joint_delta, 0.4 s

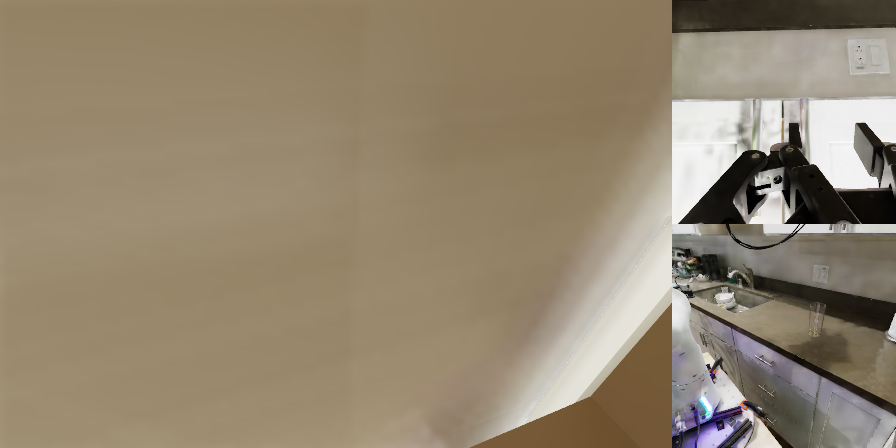R joints -19 -35 11 -129 32 145 -30, 546 -19 514, 80 10 -59, -13 99 0, 44. Camera 294 -947 997, 14 81 -58, 99 -17 0

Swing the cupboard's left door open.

R500602516576495539499499
